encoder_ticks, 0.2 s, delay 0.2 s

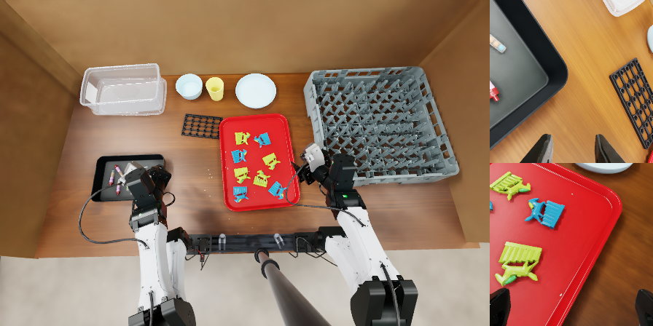R joints -1 55 24 -7 -23 -26, 289 -183 135, 72 39 -57, 54 -83 12, 78. L joints 22 44 24 -20 4 -42, 254 330 132, 73 20 -65, 63 -55 55, 28. Camera 29 30 895, 31 -1 -95, -2 -100 0
2038,2670,2322,1966,1791,1750,78,2295,2553,2322,1816,2091,1571,28

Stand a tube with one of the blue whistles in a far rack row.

2131,2879,2533,1850,1862,1572,78,2416,2790,2494,1725,2174,1516,28
